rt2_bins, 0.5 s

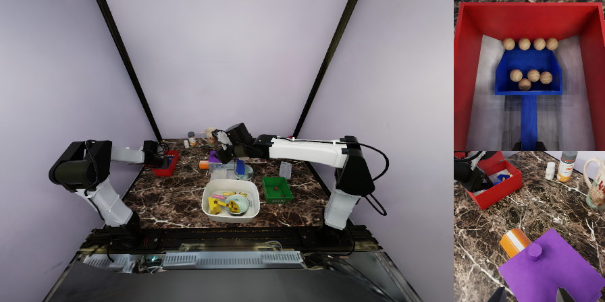R 292 50 233, 54 62 -57, 75 -66 -1, 41. L 411 409 41, 61 0 -79, 1 -100 0, 12. Camera -170 14 643, 76 -1 -65, -1 -100 0

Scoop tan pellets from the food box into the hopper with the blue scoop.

0 128 128 128 128 128 128 146 125 128 136 128 103 128 254
